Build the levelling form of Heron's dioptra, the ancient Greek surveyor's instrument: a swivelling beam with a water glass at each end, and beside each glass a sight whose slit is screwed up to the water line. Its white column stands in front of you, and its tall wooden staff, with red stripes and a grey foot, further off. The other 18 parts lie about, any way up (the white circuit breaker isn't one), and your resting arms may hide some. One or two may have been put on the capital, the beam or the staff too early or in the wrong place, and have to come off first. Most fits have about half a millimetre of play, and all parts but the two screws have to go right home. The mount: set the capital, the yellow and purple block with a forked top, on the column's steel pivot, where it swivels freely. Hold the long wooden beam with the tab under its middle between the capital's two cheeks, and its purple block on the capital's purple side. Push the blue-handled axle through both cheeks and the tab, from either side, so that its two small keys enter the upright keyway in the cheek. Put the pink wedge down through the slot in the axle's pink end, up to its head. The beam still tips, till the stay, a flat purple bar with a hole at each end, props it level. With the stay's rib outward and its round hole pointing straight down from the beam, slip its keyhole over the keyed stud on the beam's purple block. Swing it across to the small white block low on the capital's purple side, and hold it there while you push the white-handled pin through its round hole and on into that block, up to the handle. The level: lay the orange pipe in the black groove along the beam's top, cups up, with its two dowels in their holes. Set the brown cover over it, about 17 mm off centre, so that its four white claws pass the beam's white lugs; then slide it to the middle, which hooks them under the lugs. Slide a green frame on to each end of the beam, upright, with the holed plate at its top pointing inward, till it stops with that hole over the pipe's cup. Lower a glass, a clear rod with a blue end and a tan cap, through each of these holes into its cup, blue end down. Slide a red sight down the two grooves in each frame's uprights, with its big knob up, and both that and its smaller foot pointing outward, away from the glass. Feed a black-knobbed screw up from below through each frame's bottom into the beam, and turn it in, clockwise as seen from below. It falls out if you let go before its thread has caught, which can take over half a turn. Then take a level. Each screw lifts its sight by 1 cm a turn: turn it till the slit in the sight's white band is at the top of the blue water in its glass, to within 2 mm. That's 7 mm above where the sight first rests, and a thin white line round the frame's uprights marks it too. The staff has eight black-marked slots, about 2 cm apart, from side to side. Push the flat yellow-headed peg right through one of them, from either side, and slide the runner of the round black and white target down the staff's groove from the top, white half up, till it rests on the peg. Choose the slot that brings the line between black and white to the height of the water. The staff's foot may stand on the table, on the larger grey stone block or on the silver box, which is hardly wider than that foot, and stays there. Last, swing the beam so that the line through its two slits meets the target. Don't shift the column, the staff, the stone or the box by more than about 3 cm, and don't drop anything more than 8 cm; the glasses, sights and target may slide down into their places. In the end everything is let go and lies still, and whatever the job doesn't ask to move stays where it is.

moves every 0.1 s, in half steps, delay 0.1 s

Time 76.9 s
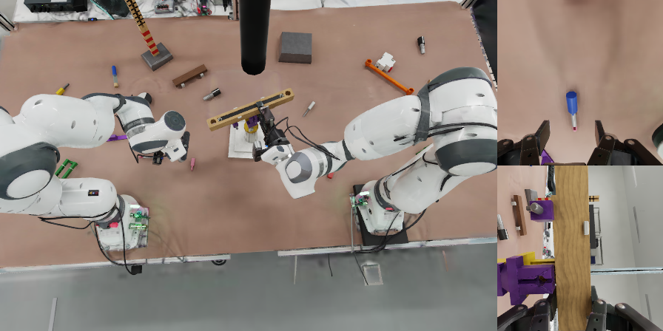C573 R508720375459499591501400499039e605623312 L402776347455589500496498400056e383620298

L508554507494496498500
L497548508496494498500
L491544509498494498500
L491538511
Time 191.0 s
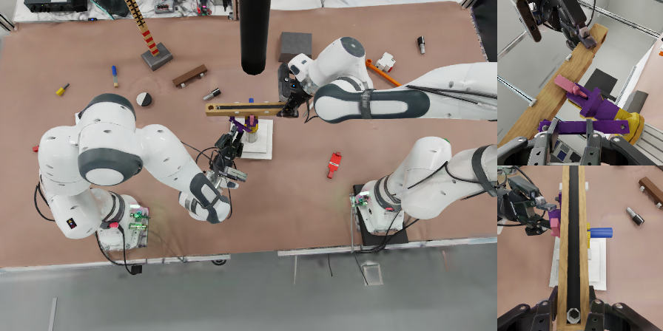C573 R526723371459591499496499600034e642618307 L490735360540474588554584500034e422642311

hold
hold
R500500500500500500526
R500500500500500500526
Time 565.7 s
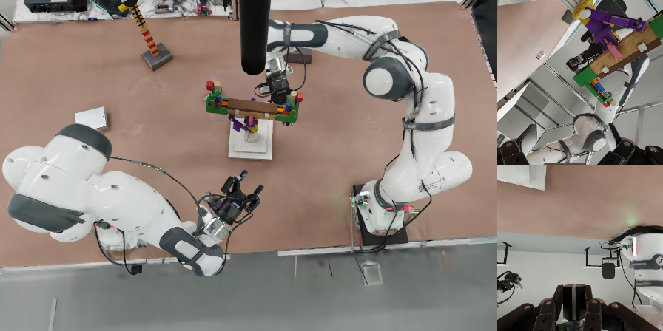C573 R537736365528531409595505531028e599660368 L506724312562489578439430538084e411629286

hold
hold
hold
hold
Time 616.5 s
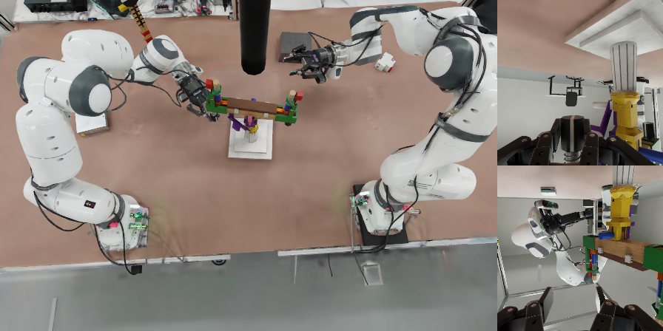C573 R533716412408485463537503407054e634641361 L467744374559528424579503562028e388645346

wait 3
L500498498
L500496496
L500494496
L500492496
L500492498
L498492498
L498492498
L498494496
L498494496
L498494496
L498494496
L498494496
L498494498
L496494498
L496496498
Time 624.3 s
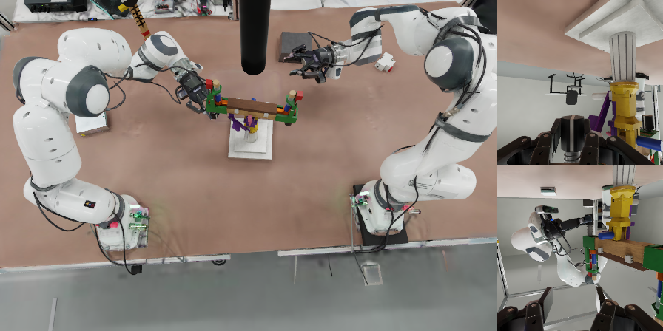C573 R533716412408485463537503407054e634641361 L467739374558527424579503561028e388644344

L500480496502514502490
L496484496502522502490
L494494496502532504490
L494504498502538504490
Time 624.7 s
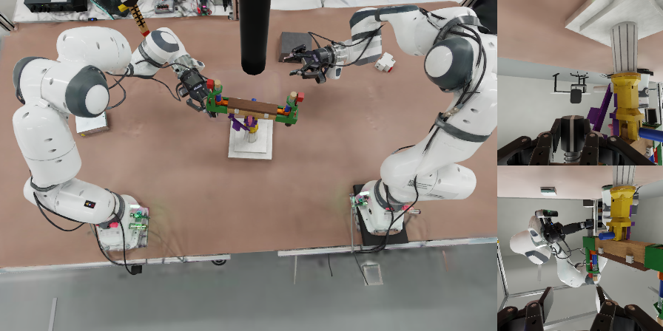C573 R533716412408485463537503407054e634641361 L468734373555526421582503557028e388644345

L496514502500542504490
L496514502498546502490
L496514502498546502490
L498514504500546502490
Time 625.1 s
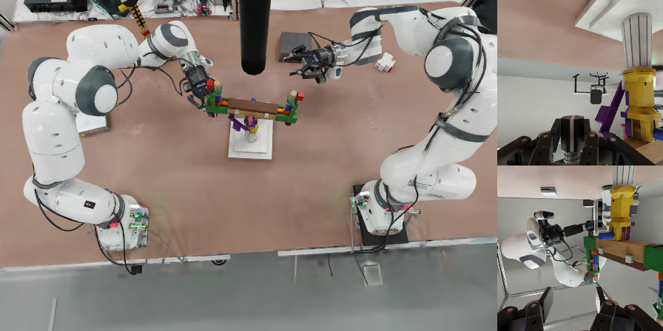C573 R533716412408485463537503407054e634641361 L467733373539526412591504542028e391650349

L498516506500546504490
L498516506502546504490
L498516506502544504490
L497514508502542504490
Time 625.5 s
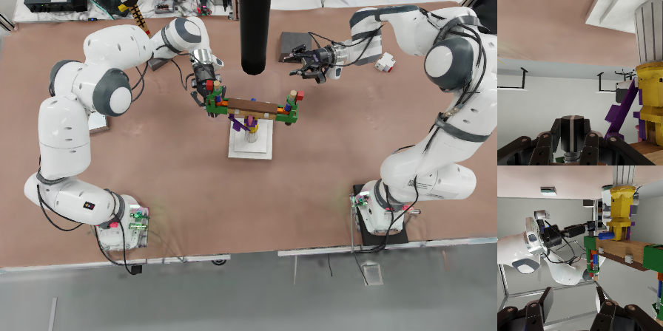C573 R533716412408485463537503407054e634641361 L467733372520525405597504522028e396660354

L497512508502536504490
L497508508502530504490
L498506506502520504490
L500502506502514504490
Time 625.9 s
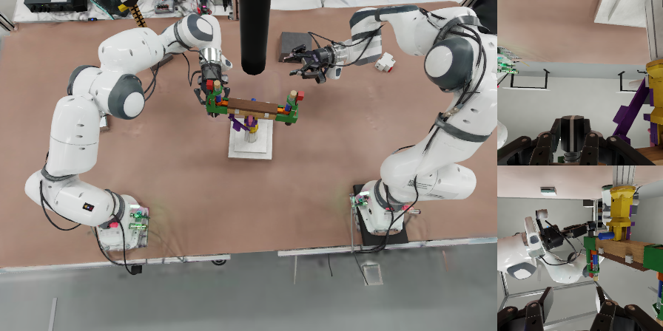C573 R533716412408485463537503407054e634641361 L466733372505525403600505507028e401669356

L500502504504510504490
L500500502504508504490
L500500500504508504490
L498502498502506502490
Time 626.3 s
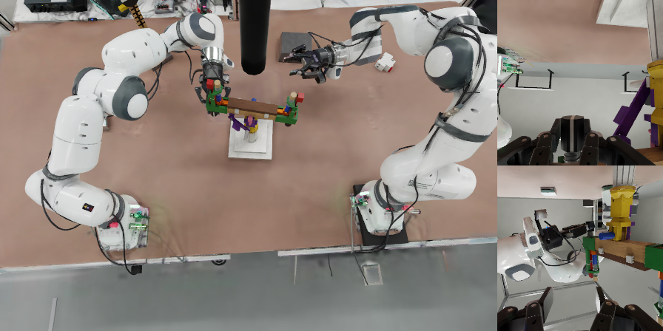C573 R533716412408485463537503407054e634641361 L466733373503525403600506505028e402672357

L500502498502506502490
L500502496502506502490
L500502496502506502490
hold
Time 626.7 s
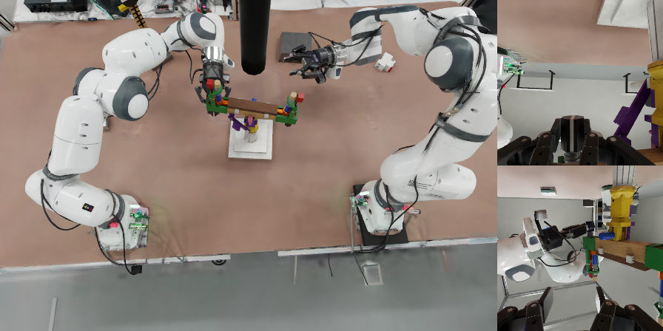C573 R533716412408485463537503407054e634641361 L466733373502526403600506503028e402672357

hold
hold
hold
hold
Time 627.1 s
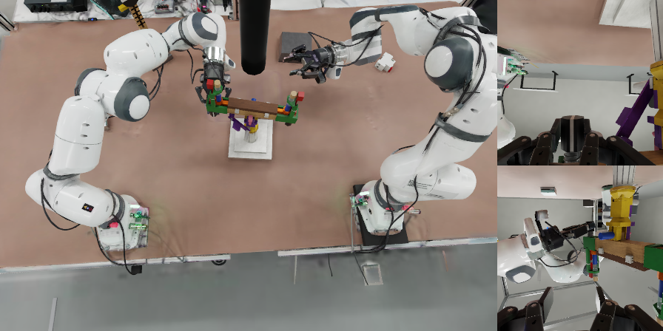C573 R533716412408485463537503407054e634641361 L466733373500526403600507501028e403673357

hold
L502502500
L502500500500496500490
L502500500500492500490
L502500500502488500490
L502498500502480498490
L502498498502474498490
L504494496502466498490
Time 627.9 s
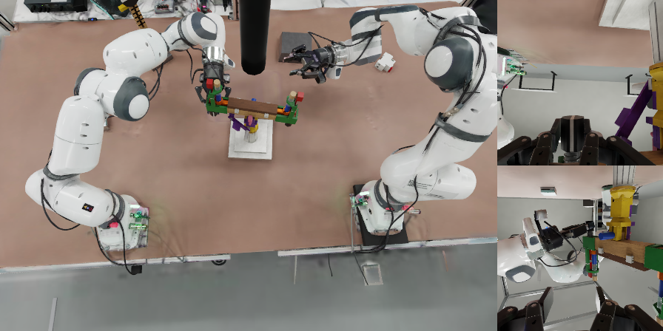C573 R533716412408485463537503407054e634641361 L466733374501527404600507503028e402671357

L504494494502462498490
L503492490502460498490
L503494490502458500490
L503494488502456500490
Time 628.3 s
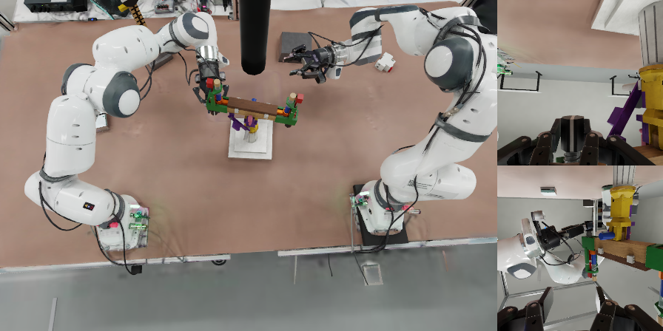C573 R533716412408485463537503407054e634641361 L466733375514528405598506516028e398664356

L503494488502456498490
L503494490502454498490
L503494490502454498490
L503494490504454498490
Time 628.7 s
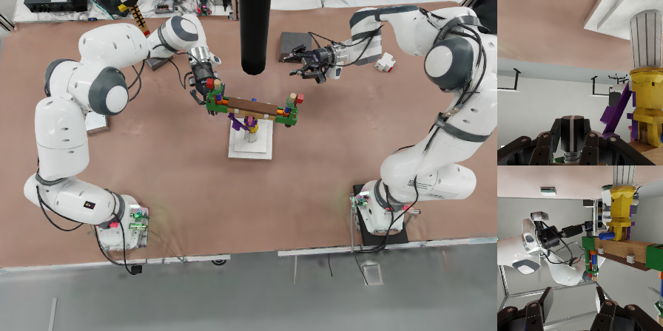C573 R533716412408485463537503407054e634641361 L467733374529528408595506532028e393656352

L503496492504454498490
L503496492504454498490
L503496492506454496490
L502496494506454496490
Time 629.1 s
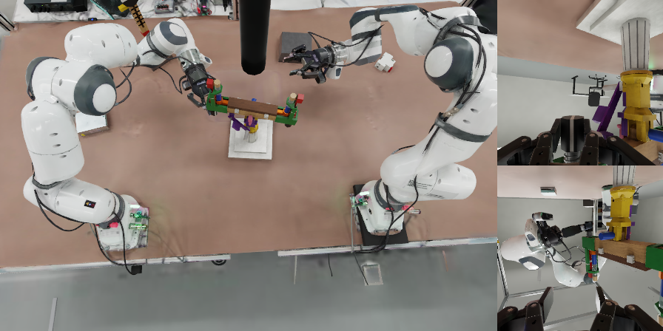C573 R533716412408485463537503407054e634641361 L467733374544528415588507547028e389648348

L502496494506454496490
L502496496506454496490
L502496496508454497490
L502496496508454497490
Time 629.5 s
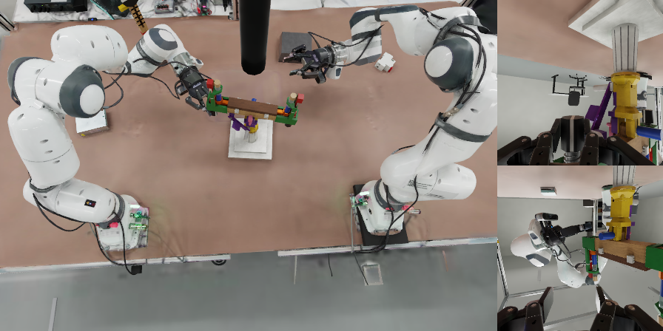C573 R533716412408485463537503407054e634641361 L467733374559529425577506563028e386640341

L502496496508454497490
L500496496508454497490
L500496496508456497490
L500496498508456499490
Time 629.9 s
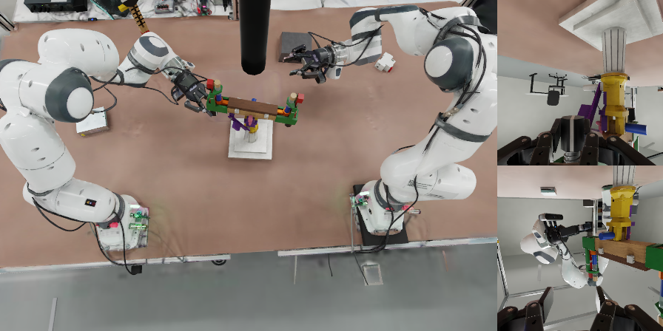C573 R533716412408485463537503407054e634641361 L468733375570529435567505574028e383635336

L500496498508456499490
L500496498508454499490
L498496498508454499490
L496496498508456499490
